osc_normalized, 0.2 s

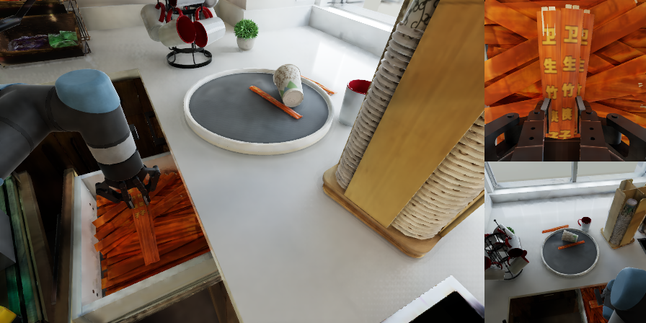R 322 -95 -61, 1 0 -100, 98 -22 0, 22. Camera 284 -514 405, 47 55 -69, 77 -63 2

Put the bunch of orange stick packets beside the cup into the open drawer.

[-0.021, 0.018, -0.110, 0.000, 0.000, 0.000, 1.00]
